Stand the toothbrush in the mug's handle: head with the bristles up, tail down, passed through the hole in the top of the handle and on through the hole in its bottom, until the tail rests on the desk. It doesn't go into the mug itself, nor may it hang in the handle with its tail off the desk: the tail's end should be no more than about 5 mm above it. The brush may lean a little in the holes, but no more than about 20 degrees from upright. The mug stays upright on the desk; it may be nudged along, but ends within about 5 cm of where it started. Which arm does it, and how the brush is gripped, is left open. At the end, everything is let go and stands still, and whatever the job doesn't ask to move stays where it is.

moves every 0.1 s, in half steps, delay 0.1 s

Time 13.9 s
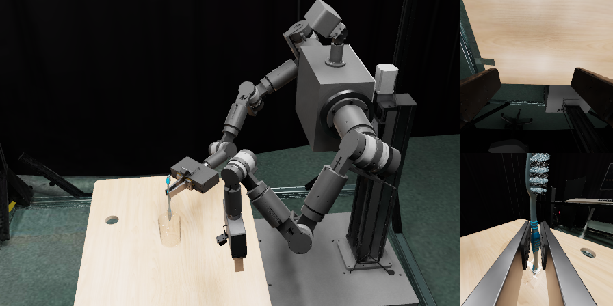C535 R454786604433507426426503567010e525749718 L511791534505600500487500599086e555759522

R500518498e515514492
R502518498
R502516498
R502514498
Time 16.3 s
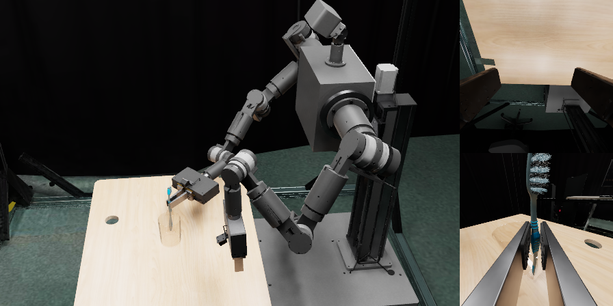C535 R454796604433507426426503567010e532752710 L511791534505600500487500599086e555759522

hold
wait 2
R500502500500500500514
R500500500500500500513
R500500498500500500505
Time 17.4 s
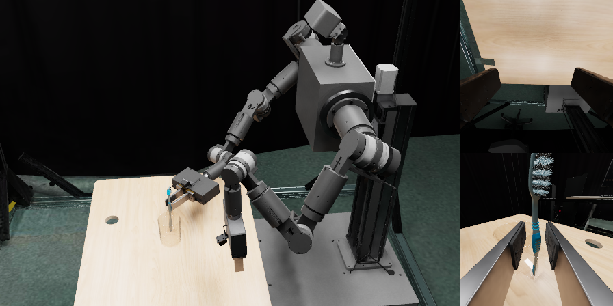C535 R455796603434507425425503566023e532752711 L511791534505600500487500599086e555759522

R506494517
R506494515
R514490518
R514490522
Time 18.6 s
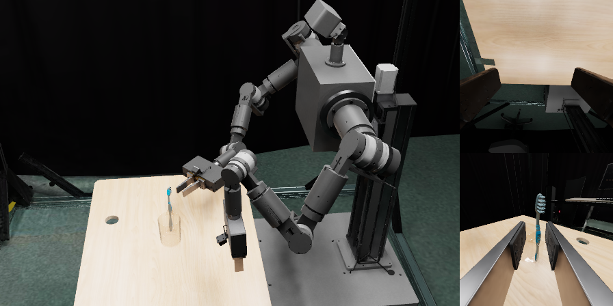C535 R463789613434507425425503567023e526755731 L511791534505600500487500599086e555759522

R505480509
R505476507
R505474509
R505474509
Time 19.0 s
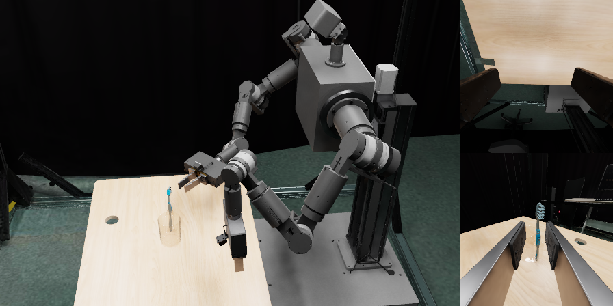C535 R465784615434507425425503567023e525755735 L511791534505600500487500599086e555759522

R503480508
R502490504
hold
hold
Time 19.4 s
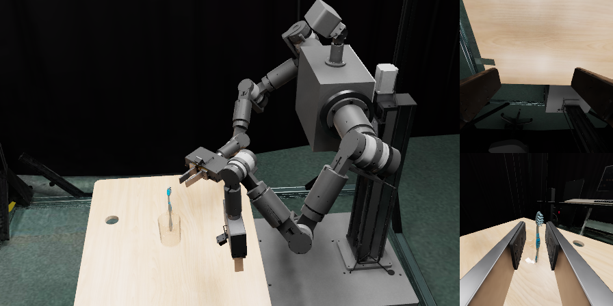C535 R466782616434507426426503567023e524754737 L511791534505600500487500599086e555759522

hold
hold
hold
hold
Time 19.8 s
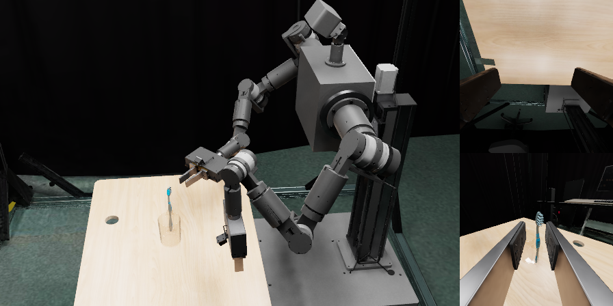C535 R466782616434507426426503567023e524754737 L511791534505600500487500599086e555759522

hold
hold
hold
hold
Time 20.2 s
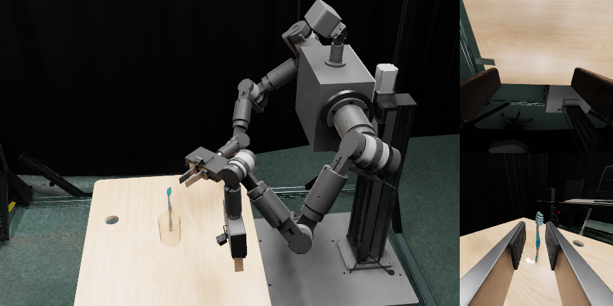C535 R466782616434507426426503567023e524754737 L511791534505600500487500599086e555759522

hold
hold
hold
hold
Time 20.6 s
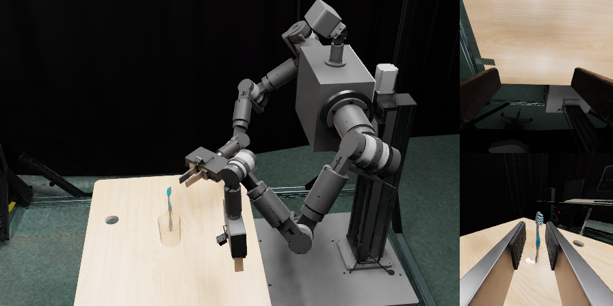C535 R466782616434507426426503567023e524754737 L511791534505600500487500599086e555759522

done
